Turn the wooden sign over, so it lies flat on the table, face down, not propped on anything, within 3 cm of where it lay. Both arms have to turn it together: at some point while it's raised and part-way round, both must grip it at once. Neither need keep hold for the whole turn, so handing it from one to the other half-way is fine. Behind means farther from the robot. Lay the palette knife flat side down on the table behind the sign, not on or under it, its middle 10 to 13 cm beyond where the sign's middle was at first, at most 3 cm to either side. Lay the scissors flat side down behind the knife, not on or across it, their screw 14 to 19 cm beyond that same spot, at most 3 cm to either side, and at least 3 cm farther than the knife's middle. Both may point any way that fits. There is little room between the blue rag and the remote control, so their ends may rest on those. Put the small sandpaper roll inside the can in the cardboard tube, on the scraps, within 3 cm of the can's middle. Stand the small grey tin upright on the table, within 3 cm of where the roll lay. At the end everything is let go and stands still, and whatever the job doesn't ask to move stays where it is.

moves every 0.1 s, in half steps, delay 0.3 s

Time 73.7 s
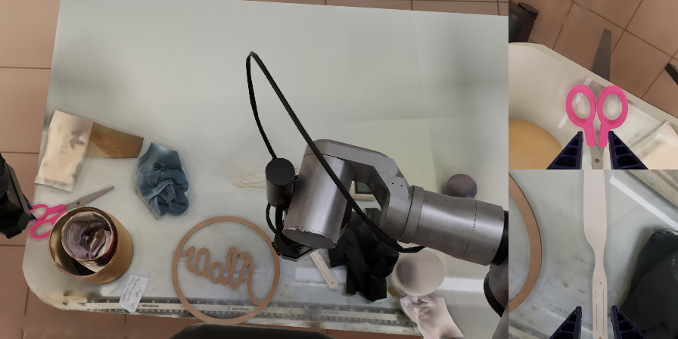C573 R525749293500600500586500551025e581670271 L408749305505599491455511588022e378662252

R503542500 L501542499
R504544496 L504544496
R503532497 L503532497
R501526499 L503522497
R501524499 L502520496
R500516497500498500474 L500514497500498500493
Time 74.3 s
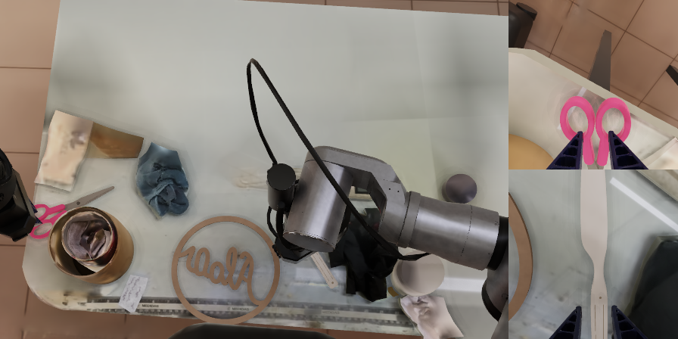C573 R525755293500600500586500551025e581673271 L408755305505599491454511588022e378664253

R499506499500498500475 L501510499500498500493
R499502499500500500487 L501504499500500500481
R499502499500500500488 L501502499500500500484
R499502499500500500488 L501502499500500500488
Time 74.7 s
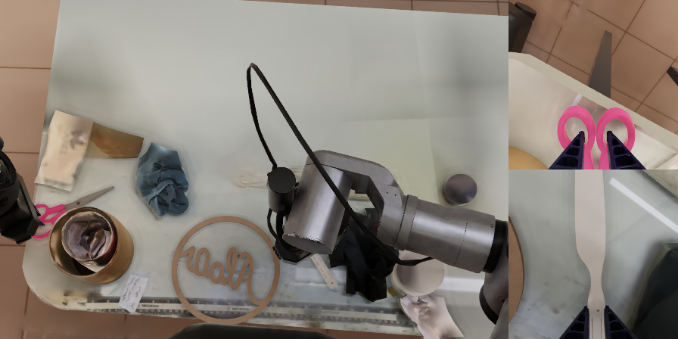C573 R526759293500600500586500551013e580674270 L408758304505599491454510588016e379666253

L501502499500500500488
L500502500500500500488
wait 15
R497482500 L499482501
R496462501500504500490 L498464504
R474438516500522500490 L495444515
R456428529501538499490 L497434520503504500490
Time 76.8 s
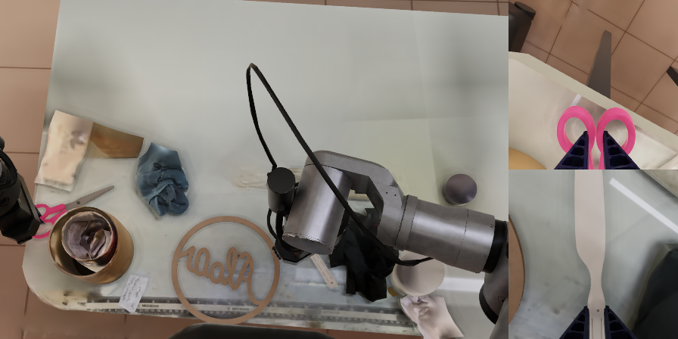C573 R526758292500600500586500551013e579673271 L408758304505599490454511588013e379665253

R440446538503548500490 L491414525503512500490
R440470538501554501490 L489398532504518499490
R441490537500556500490 L502404545507528499490
R441496537500554500490 L520416547508538500490
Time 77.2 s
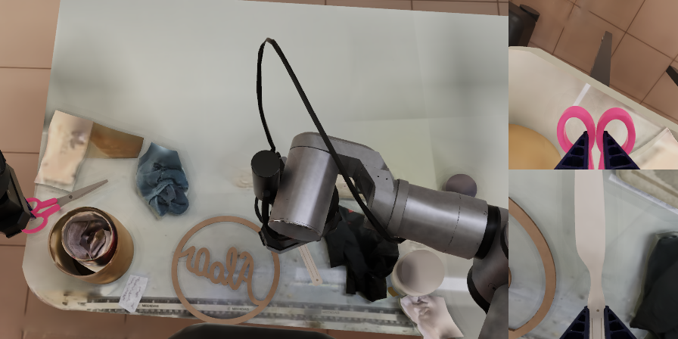C573 R517747296500600500596500528013e574671274 L407746306505599489458512590013e378661254

R443500536500556500490 L543440545507544499490
R441500537503556500490 L549458542507546499490
R441502537503556500490e440490513 L553470538504548499490
R441502537500556500490e438488510 L551472539506546500490
